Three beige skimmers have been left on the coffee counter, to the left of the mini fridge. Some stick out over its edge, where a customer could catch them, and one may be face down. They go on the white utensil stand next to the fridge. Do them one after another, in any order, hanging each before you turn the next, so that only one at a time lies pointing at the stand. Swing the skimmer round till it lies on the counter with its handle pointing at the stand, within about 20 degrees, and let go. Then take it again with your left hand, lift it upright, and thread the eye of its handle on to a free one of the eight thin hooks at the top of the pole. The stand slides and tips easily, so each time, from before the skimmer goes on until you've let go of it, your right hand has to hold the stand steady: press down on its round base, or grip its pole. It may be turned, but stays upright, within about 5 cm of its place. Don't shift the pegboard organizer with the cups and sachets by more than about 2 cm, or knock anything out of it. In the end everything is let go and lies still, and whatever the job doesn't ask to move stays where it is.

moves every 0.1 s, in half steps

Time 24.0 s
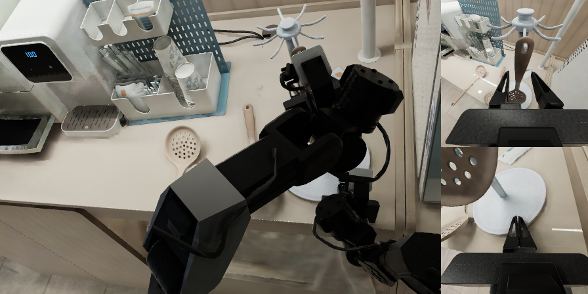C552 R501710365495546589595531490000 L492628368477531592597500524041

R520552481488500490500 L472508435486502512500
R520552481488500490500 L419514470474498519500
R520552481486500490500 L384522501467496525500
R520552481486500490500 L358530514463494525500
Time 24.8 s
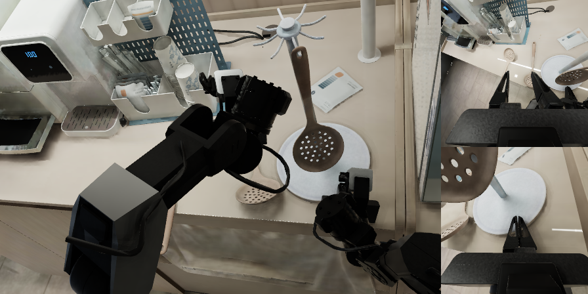C552 R501710365495546589595531490000 L451640363465563569592536515041

R520552481486500490500 L371566479450496509500
R520552481486502490500 L379576477450498503500
R520552481486500490500 L383584479448498499500
R520552481486500490500 L392594483450498493500
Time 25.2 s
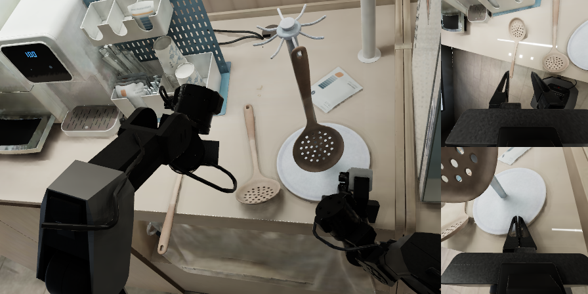C552 R501710365495546589595531490000 L430655359465582545592540499041

R520552481488500490500 L400602489450498487500
R520552481488500490500 L408612494451500481500
R520552481486500490500 L414614500457498477500
R520554481486500490500 L416618502463498473506
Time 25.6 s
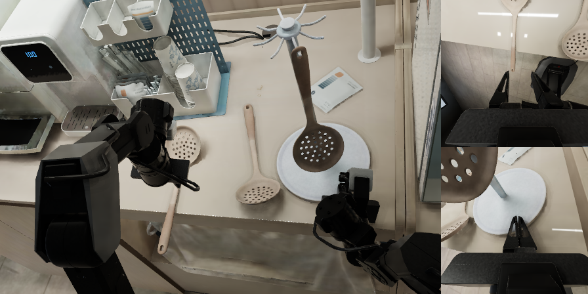C552 R501710365495546589595531490000 L413676359478596517596524486042

R520552481486500490500 L420620502467498469506
R520552481486500488500 L426620498473496469505
R520552481486500488500 L432618498479496471500
R520552481486500490500 L458598497488496482500
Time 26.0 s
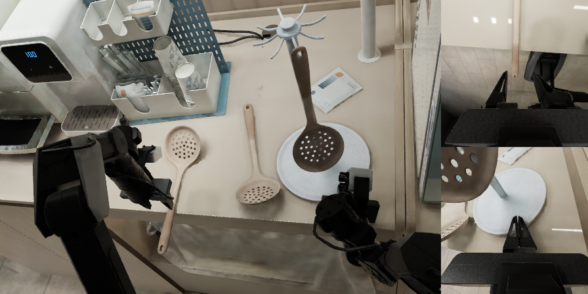C552 R501710365495546589595531490000 L400698359498600501599502485047

R520552481486500490500 L480582499494496494500
R520554481486500490500 L500544498
R520552481486500490500 L504516498
R520552481486500490500
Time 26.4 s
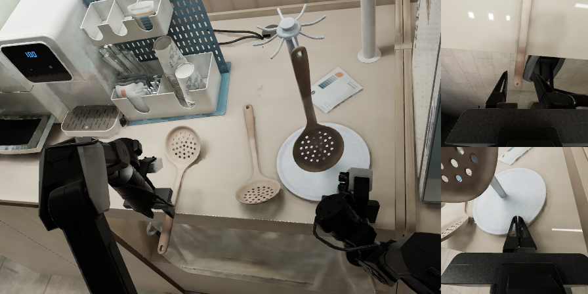C552 R501710365495546589595531490000 L399706358500600499599500486047

R520552481486500490500
R520552481486500490500
R520552481486500490500
R520552481486500490500
R520552481486500490500
R520554481486500490500
R520552481486500490500
R520552481486500490500 L500512502
R520552481486500490500 L500522502500502500500
R520552481486500490500 L502538502500504500500
R520552481486500490500 L504550500498506500500
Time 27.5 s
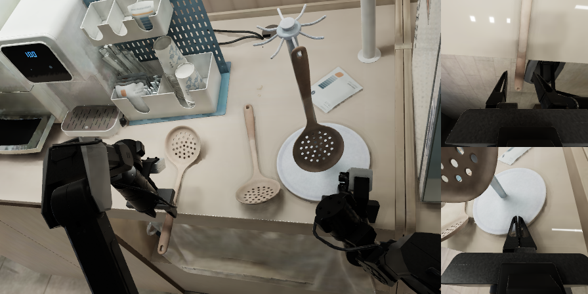C552 R501710365495546589595531490000 L399710360499600501599501483047

R520552481486500490500 L504546498
R520552481486500490500 L502538496
R520552481488500490500 L500520496498500500460
R520552481488500490500 L500508496498500500460
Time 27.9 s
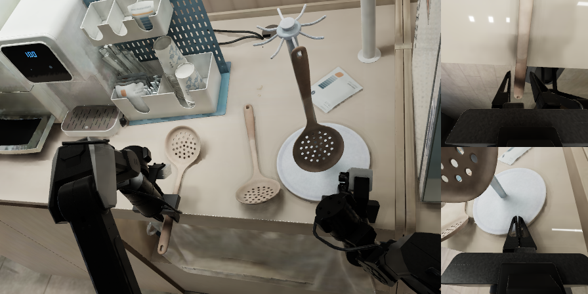C552 R501710365495546589595531490000 L399716360500600500598500482028

R520552481486500490500 L500504498498500500466
R520554481486500490500 L500502498500500500480
R520552481486500490500 L500504498500500500480
R520552481486500488500 L500502498498500500480
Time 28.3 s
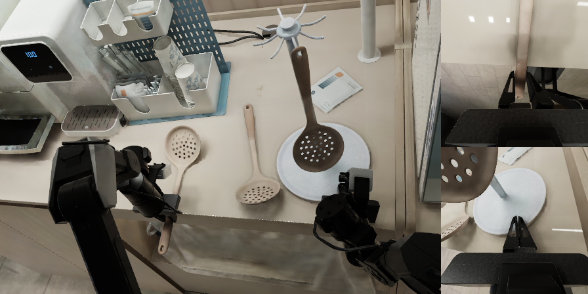C552 R501710365495545589595531490000 L399716360500600500598500482021

R520552481486500488500
R520552481486500490500 L500504498
R520552481486502490500
R520552481486502490500
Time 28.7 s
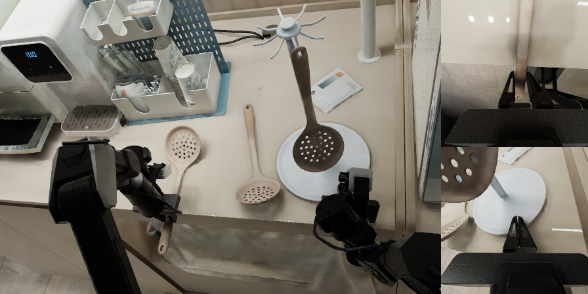C552 R501710365495546589595530490000 L399716360500600500598500482021

R520554481486500490500
R520552481488500490500
R520552481488500490500
R520552481488500490500
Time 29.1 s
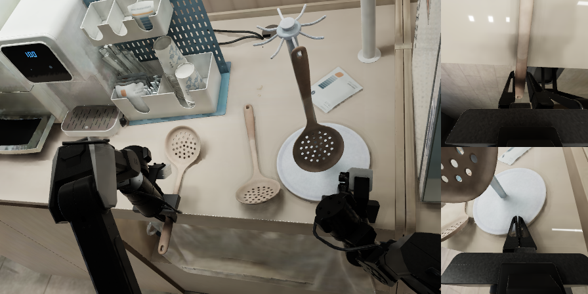C552 R501710365495546589595531490000 L399716360500600500598500482021

R520552481486500490500
R520552481486500490500
R520554481486500490500 L500488500500498500490
R520554481486500488500 L500472500500496500490
R520552481486500488500 L506470510500474500490
R520552481486500490500 L513474526502452500490
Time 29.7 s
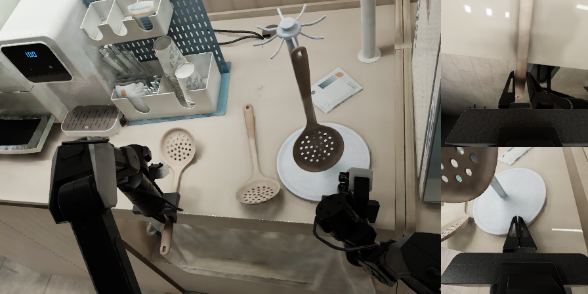C552 R501710365495546589595531490000 L401714359500600496600499496021

R520552481486500490500 L515478540506446502490
R520554481486500490500 L517482540506446502490
R520552481486500490500 L517486538504446502490
R520552481486500490500 L517486538504444502490
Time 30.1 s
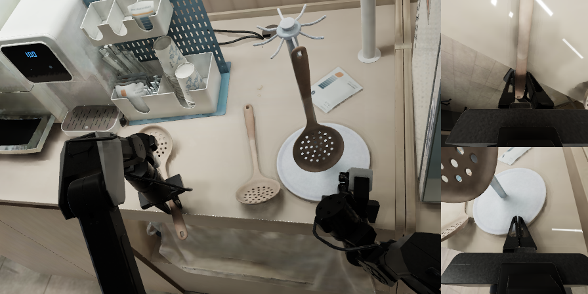C552 R501710365495546589595530490000 L404713366500600498593500537021

R520552481486500490500 L517486538504444502490
R520552481486500490500 L517486538504446502490
R520552481486500490500 L517488538504446502490
R520552481486500490500 L515488538504444502490
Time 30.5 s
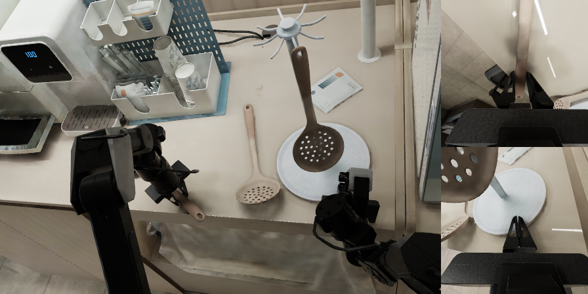C552 R501710365495546589595530490000 L408712371501600498570501571021

R520552481486500490500 L515488536504444502490
R520552481486500490500 L515488536504444502490
R520552481486500490500 L517488536502444502490
R520552481486500490500 L517488538502446502490
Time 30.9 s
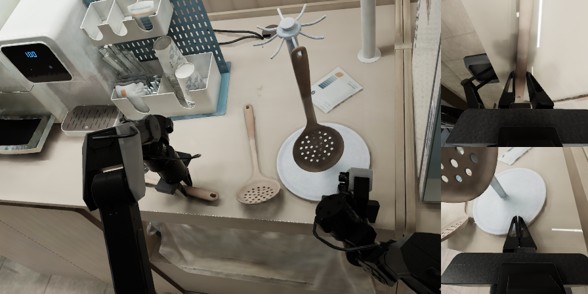C552 R501710365495546589595530490000 L411712377501600497534502594021

R520552481486500490500 L515492536504450502490
R520552481486500490500 L513496534504452504490
R520552481486500490500 L507506522504472502490
R520552481486500490500 L502514512504494502490
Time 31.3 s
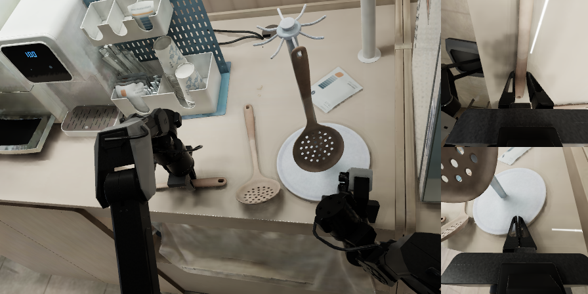C552 R501710365495546589595530490000 L414714381500600498509502600021

R520552481486500490500 L498508506
R520552481486500490500 L498496504
R520552481486500490500 L498496504
R520552481486500490500 L498496504
R520552481486500490500 L498496504
R520552481486500490500 L498496504
